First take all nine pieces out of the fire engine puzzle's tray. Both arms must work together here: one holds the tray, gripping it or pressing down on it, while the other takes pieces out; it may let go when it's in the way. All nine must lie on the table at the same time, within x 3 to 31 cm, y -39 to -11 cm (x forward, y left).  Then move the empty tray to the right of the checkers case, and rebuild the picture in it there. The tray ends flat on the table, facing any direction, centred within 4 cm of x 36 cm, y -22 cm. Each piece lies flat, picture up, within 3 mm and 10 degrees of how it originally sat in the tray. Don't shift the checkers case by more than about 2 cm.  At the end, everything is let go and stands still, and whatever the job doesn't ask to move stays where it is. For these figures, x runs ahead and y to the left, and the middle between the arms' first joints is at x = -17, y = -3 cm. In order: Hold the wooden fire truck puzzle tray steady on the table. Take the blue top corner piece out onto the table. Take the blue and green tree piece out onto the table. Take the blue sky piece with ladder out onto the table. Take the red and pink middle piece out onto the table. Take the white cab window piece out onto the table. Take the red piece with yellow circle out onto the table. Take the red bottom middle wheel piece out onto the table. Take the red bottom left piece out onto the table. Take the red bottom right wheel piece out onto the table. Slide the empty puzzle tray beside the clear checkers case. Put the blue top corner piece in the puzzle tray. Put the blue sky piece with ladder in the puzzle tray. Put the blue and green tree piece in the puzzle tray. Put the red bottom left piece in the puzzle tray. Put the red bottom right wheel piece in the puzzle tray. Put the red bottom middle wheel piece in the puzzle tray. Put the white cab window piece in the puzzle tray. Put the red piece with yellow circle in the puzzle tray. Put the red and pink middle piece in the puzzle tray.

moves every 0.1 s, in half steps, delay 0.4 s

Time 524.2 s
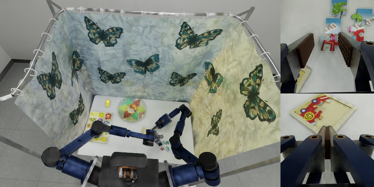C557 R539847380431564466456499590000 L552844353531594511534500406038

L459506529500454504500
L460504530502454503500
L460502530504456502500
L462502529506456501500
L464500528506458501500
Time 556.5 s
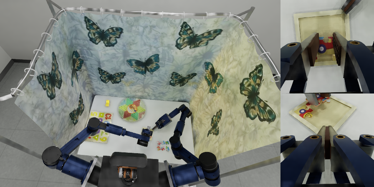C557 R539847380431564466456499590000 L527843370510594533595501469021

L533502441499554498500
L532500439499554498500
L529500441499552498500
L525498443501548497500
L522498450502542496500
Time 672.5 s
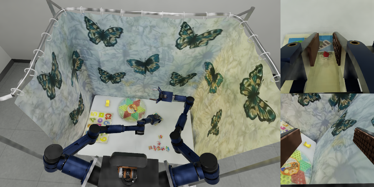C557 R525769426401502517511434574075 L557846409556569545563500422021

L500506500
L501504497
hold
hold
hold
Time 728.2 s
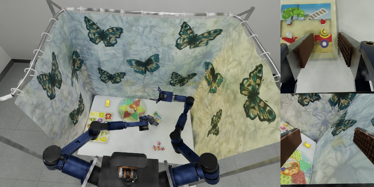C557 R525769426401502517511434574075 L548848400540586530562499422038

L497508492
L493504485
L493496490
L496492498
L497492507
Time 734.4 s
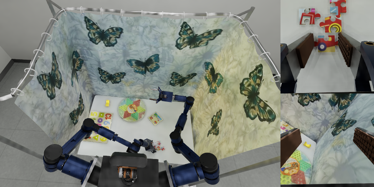C557 R525769426401502517511434574075 L542848339545588513527500404038

L501504497500500500495
L499502498500500500495
L500500500500500500495
L500500500500500500495
L500500500500500500495
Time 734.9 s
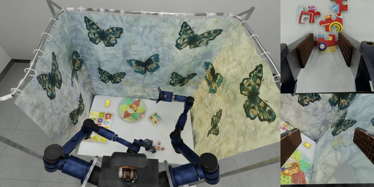C557 R525769426401502517511434574075 L542849339545588513527500404038

L500500500500500500495
L500500500500500500495
L500500500500500500495
hold
hold
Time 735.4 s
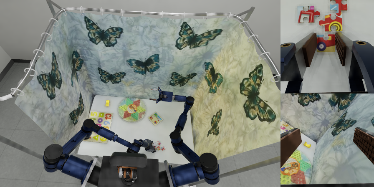C557 R525769426401502517511434574075 L542849339545588513527500404028

hold
hold
L500502500
L500504500
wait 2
L500500500500500500500
hold
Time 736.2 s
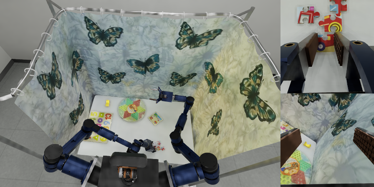C557 R525769426401502517511434574075 L542849339545588513527501404025

hold
hold
L498500501500500500495
L500500500500500500495
L501500502500500500495
L500500500500500500508
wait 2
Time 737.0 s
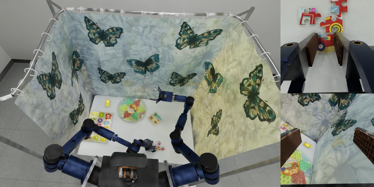C557 R525769426401502517511434574075 L542848340546588514527501404024

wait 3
L500498500
L500494500
L500496500500500500514
L501500502500500500510
L500500500500500500506
hold
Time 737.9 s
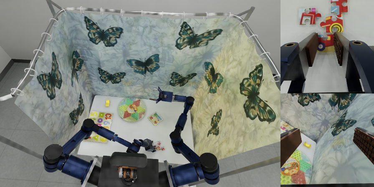C557 R525769426401502517511434574075 L542848340546588514527501404024

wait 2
L499502503
L499504503
L499504503
L499502503498500501500
L498502501498500501495
L498502501500500500495
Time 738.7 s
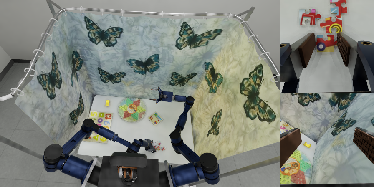C557 R525769426401502517511434574075 L542848340546588514527501404034

L500502500500500500495
L500504500500500500495
L500504500500500500495
L500504500
hold
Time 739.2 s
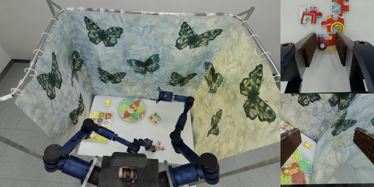C557 R525769426401502517511434574075 L542848340545588513527501404029

hold
L500500500500500500495
L500500500500500500495
L500500500500500500495
L498500501500500500508
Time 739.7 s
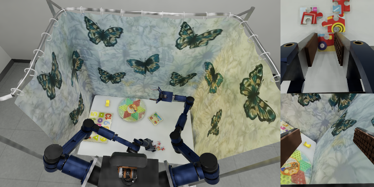C557 R525769426401502517511434574075 L542849341546588513527501404025

hold
hold
hold
hold
hold
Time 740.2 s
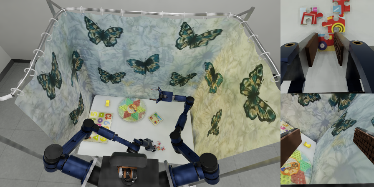C557 R525769426401502517511434574075 L542849341546588513527501404024

L500498500
hold
L500498500500500500514
L500498500500500500509
L500500500500500500506
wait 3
L502496499
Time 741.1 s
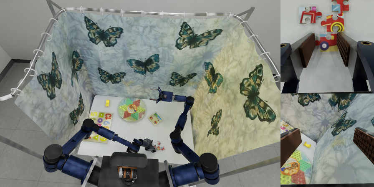C557 R525769426401502517511434574075 L542849340545588513527500404034

L503496498
L502498499500500500495
L500500500500500500495
L500502500500500500495
L500504500500500500495
L500506500500500500495
L500506500
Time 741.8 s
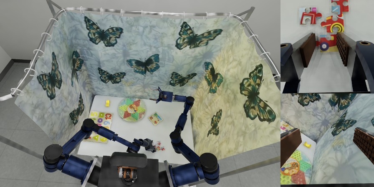C557 R525769426401502517511434574075 L542848340545588513527500404031

hold
hold
L500500500500500500500
L500500500
hold
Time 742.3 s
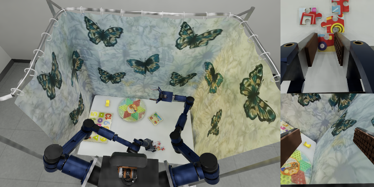C557 R525769426401502517511434574075 L543848340546588513526501404025

hold
L500500500500500500495
L500500500500500500495
L500500500500500500495
L500500500500500500508
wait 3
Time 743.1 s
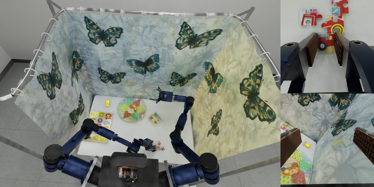C557 R525769426401502517511434574075 L543848340546588513526501403024

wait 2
L501498502500500500515
L500498500500500500515
L500494500500500500511
L500490500
L499492503
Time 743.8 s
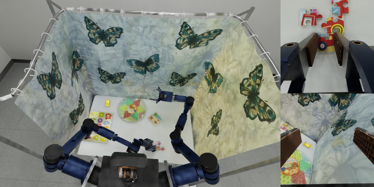C557 R525769426401502517511434574075 L543848340546588513526501404026

hold
hold
hold
hold
L501502494
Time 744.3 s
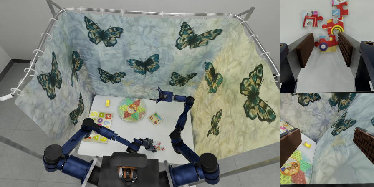C557 R525769426401502517511434574075 L543847341546588513526501404038

L502504489
L501504487498498501500
L501502494
hold
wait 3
L500502500
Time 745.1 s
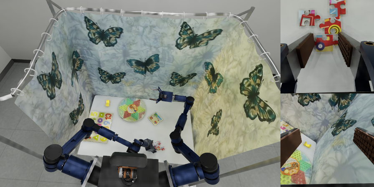C557 R525769426401502517511434574075 L543847339545588513527500404038

L500504500
L501504502
L501504502
L501504502
L501504502
L501504502
L500504500
hold
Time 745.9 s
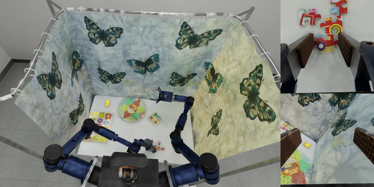C557 R525769426401502517511434574075 L543848340545588513528500404038

L500502500500500500495
L500500500500500500495
L500500500500500500495
L500500500500500500495
L500500500500500500495
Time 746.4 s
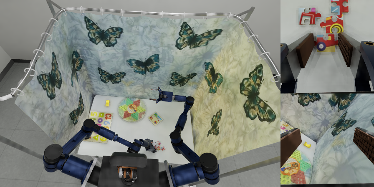C557 R525769426401502517511434574075 L543849340545588513528500404037

L500500500500500500495
L500500500500500500495
L500500500500500500495
hold
L500502500500500500508
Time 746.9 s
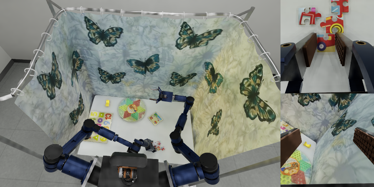C557 R525769426401502517511434574075 L543849340545588513528500404028

L500504500
L500504500
hold
L500500500500500500500
hold
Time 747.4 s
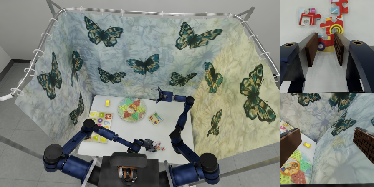C557 R525769426401502517511434574075 L543849340546588513527500404025

hold
hold
L500500500500500500495
L500500500500500500495
L500500500500500500495
L500500500500500500508
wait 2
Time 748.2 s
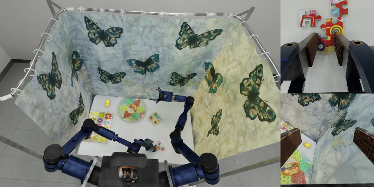C557 R525769426401502517511434574075 L543848340546588514527501404024

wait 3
L500498500
L500496500
L501496502500500500514
L500498500500500500510
L500500500500500500506
hold
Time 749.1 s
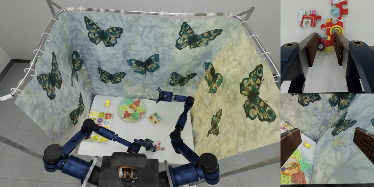C557 R525769426401502517511434574075 L543848340546588514527501404024

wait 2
L498502501
hold
L499504503
L498504504
L498504501498500501495
L500502500498500501495
L500502500500500500495
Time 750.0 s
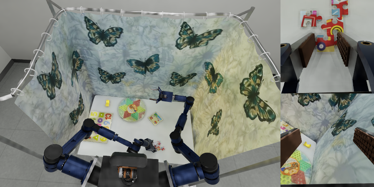C557 R525769426401502517511434574075 L543848341546588513527501404034

L500504500500500500495
L500506500500500500495
hold
hold
hold
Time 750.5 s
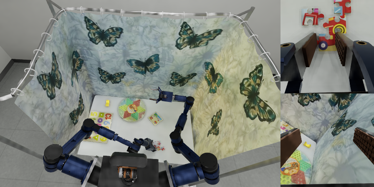C557 R525769426401502517511434574075 L543849341545588513527500404028

L500500500500500500495
L498500501500500500495
L498500501500500500495
L500500500500500500508
hold
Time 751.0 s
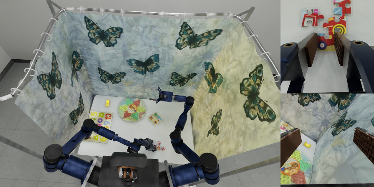C557 R525769426401502517511434574075 L543849341546588513527501404025

hold
hold
hold
hold
hold
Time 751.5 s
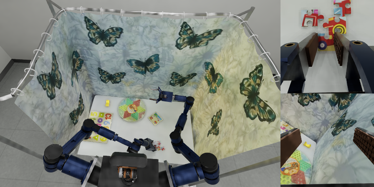C557 R525769426401502517511434574075 L543849341546588513527501404024

L499498498
L499498498500500500514
L500498500500500500509
L501500502500500500506
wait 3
L499498498
L498496497
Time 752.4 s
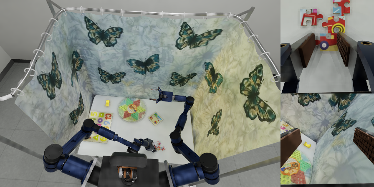C557 R525769426401502517511434574075 L543849341546588513527500404034

L500498496500500500495
L500500500500500500495
L501502502500500500495
L500504500500500500495
L500506500500500500495
L500506500
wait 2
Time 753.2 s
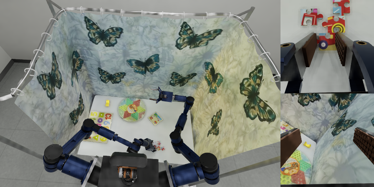C557 R525769426401502517511434574075 L543849341546588513527500404028

hold
L500500500500500500500
hold
hold
hold
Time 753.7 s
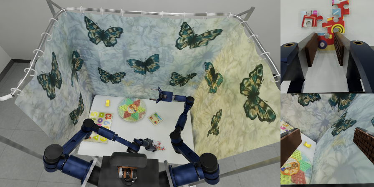C557 R525769426401502517511434574075 L543848341547587513527501404025

L498500501500500500495
L500500500500500500495
L501500502500500500495
L500500500500500500508
hold
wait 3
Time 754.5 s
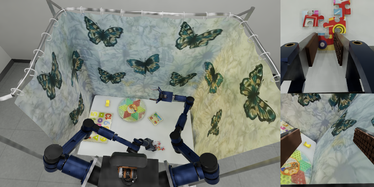C557 R525769426401502517511434574075 L543848341546587514527501404024

hold
L500498500500500500515
L500498500500500500515
L500494500500500500511
L500490500
L500492500
hold
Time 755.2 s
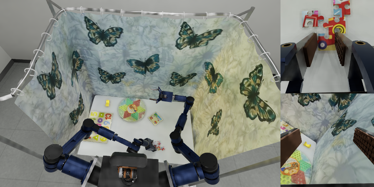C557 R525769426401502517511434574075 L543848341547587514527501404032

hold
hold
L501502497
L502504492498500501500
L501506490
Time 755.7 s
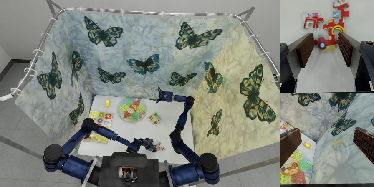C557 R525769426401502517511434574075 L543847341547587514527501404038

L501502494
hold
hold
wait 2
L501502502
L502504503
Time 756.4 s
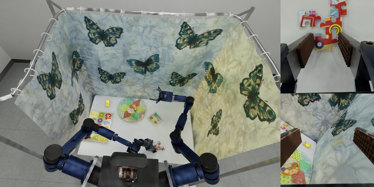C557 R525769426401502517511434574075 L543847340546588513527500404038

L502504503
L502502503
L501502502
L502502503
L504502502
hold
L500502500
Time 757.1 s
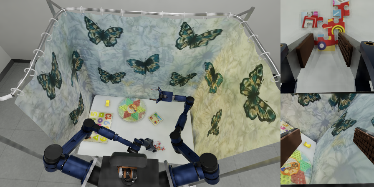C557 R525769426401502517511434574075 L544848341546588513527501404038

L500504500
L500504500498502501495
L500502500498502501495
L501500502500500500495
L500500500500500500495
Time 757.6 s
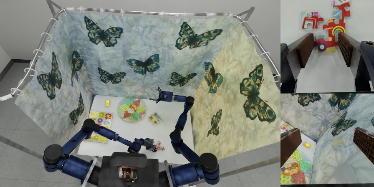C557 R525769426401502517511434574075 L544848341546588513527501404038

L500500500500500500495
L500500500500500500495
L500500500500500500495
L500500500500500500495
hold
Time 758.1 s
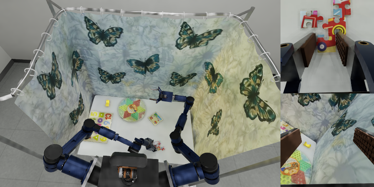C557 R525769426401502517511434574075 L544849341546588512526500404030

hold
hold
L500502500500500500508
L500504500
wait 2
L500500500500500500500
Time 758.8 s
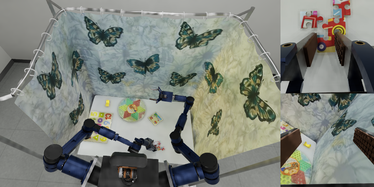C557 R525769426401502517511434574075 L544849341546588512526500403027

hold
hold
hold
hold
hold
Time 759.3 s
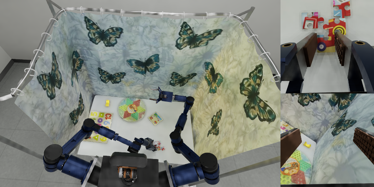C557 R525769426401502517511434574075 L544848342546588513525501403027

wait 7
L500496500
L500494500
L500498500500500500514
L500500500500500500506
hold
hold
hold
hold
hold
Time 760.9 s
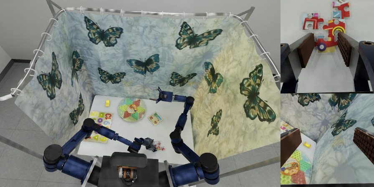C557 R525769426401502517511434574075 L544848342546588513525501403035

L501502502
L501504502
L500504500
hold
L502502499500498500495
L500502500500498500495
L500504500500500500495
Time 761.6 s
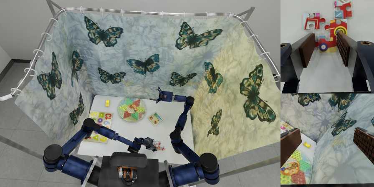C557 R525769426401502517511434574075 L544848342546588513526501403034

L500504500500500500495
L500504500500500500495
hold
hold
hold
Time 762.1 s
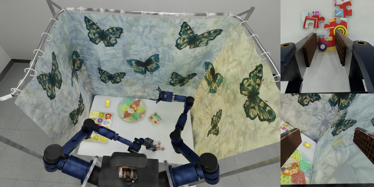C557 R525769426401502517511434574075 L544849342546588513527501404028

L500502500500500500495
L500502500500500500495
L500500500498500501495
L500500500498500501495
L500498500500500500495
L499498498500500500495
